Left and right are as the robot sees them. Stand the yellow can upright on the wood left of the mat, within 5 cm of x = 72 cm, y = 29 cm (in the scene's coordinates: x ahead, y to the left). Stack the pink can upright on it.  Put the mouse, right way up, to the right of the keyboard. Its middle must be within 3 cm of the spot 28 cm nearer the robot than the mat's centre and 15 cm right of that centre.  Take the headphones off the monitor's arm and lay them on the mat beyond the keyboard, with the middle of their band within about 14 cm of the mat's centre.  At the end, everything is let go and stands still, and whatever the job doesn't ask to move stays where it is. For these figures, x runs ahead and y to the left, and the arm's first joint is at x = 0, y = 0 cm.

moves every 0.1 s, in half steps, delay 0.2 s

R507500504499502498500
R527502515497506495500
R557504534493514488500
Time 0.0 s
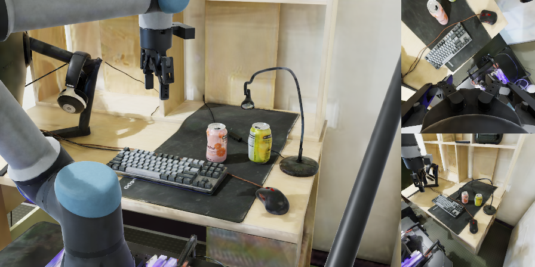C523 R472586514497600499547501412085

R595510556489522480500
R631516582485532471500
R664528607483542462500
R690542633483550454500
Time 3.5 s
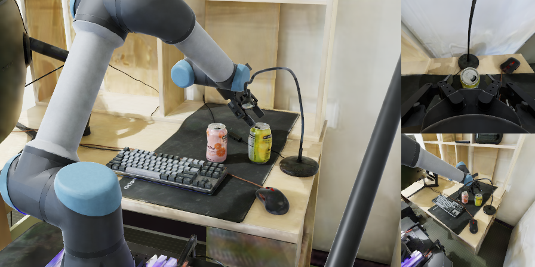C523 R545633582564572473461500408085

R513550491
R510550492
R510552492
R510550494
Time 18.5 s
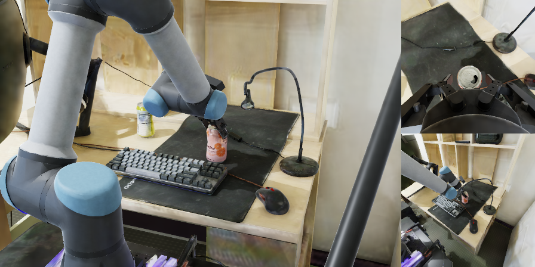C523 R512641583542586528555500417085

R501522498
R501516498
R501514498498502501460
R501512498498502501460
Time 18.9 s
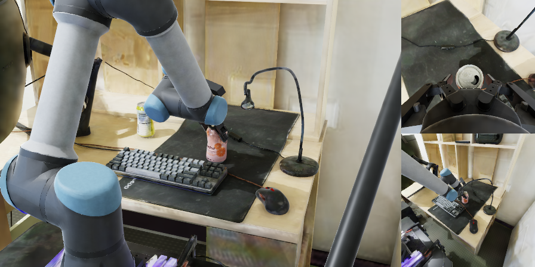C523 R512644583542586528555500417085

R501510498498500501460
R501508498
R500504500500500500460
R498500499500500500460
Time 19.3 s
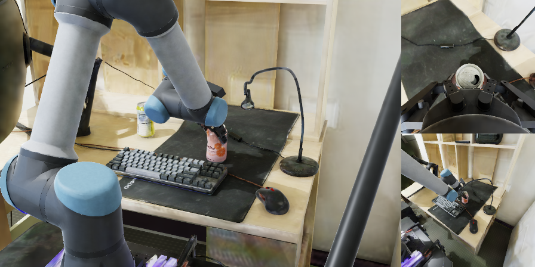C523 R512645583542586528555500416061

R498488499500500500460
R499476498499500502460
R499464498
R500458500
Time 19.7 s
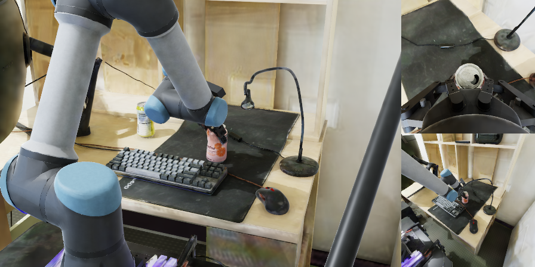C523 R512645583542587527555500416061

R500450500
R501448502
R501446502
R501444502
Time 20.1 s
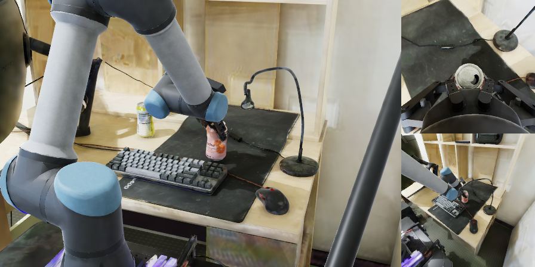C523 R512641582541587527555500416061

R501454502
R501464502
R501474502
R501482502
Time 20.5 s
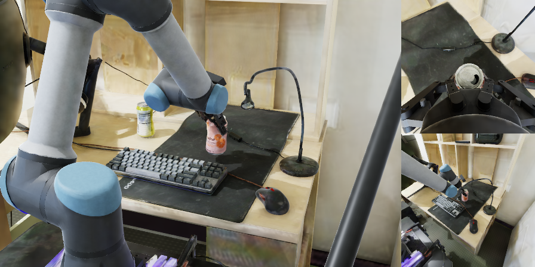C523 R512636582541587527555500416061

R499486502
R499492502
hold
hold
